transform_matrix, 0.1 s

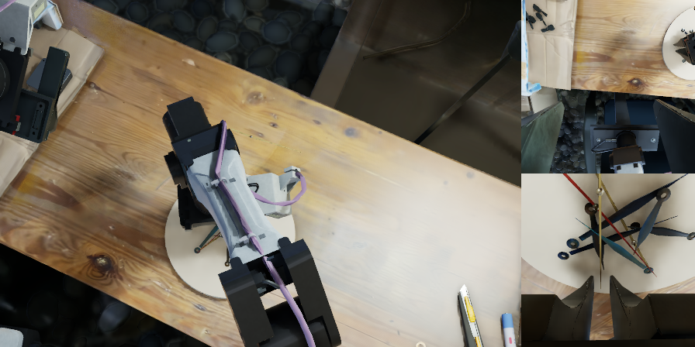R 295 95 26, -1 -2 -100, -90 -43 2, 15. L 271 279 327, 49 2 -87, 2 -100 -1, 87. Camera 20 -113 1111, 33 12 -94, 35 -94 0
right matrix: 0.435 -0.901 -0.010 0.295 -0.901 -0.434 -0.015 0.095 0.009 0.016 -1.000 0.026; gripper: 0.015
left matrix: 0.874 0.016 0.485 0.271 0.007 -1.000 0.019 0.279 0.485 -0.013 -0.874 0.327; gripper: 0.087

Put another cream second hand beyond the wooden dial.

right matrix: 0.434 -0.901 -0.010 0.295 -0.901 -0.434 -0.008 0.095 0.003 0.012 -1.000 0.025; gripper: 0.000
left matrix: 0.874 0.016 0.486 0.271 0.007 -1.000 0.019 0.279 0.486 -0.013 -0.874 0.327
